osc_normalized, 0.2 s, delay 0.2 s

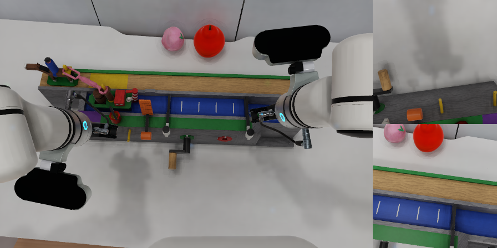R 373 -99 204, 34 5 -94, 21 -98 3, 35. L 335 219 176, 37 -5 -93, 9 100 -2, 26. Camera 112 40 771, 38 2 -93, 6 -100 0

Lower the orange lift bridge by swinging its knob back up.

[-0.054, -0.313, -0.056, -0.007, 0.062, 0.062, -0.29, 0.027, -0.125, -0.100, -0.003, 0.015, 0.064, 0.07]
